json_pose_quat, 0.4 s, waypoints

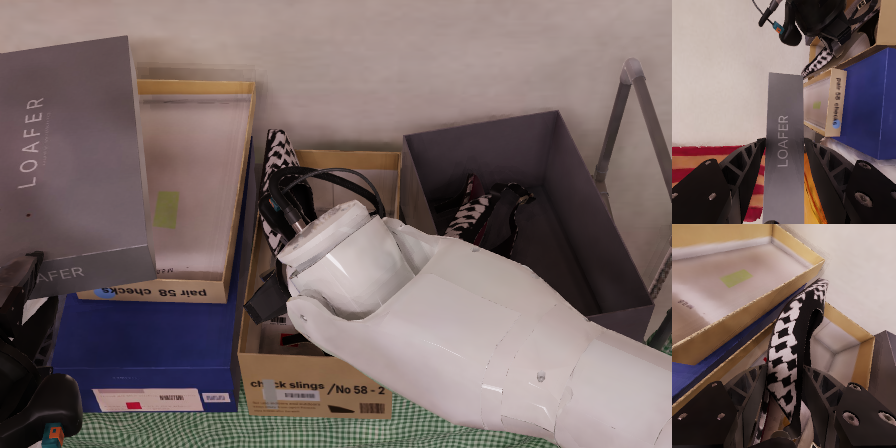R 623 53 78, 57 19 -80, 56 -80 21, 37. L 508 262 230, 95 -17 -25, -27 -5 -96, 45. Camera 90 22 908, 58 0 -82, 0 -100 0
{"right": {"position": [0.623, 0.053, 0.078], "rotation": [0.007, 0.894, 0.315, 0.319], "gripper": 0.037}, "left": {"position": [0.508, 0.262, 0.230], "rotation": [0.366, -0.538, 0.582, -0.488], "gripper": 0.045}}

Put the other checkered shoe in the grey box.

{"right": {"position": [0.644, 0.037, 0.177], "rotation": [0.024, 0.898, 0.289, 0.331], "gripper": 0.000}, "left": {"gripper": 0.000}}
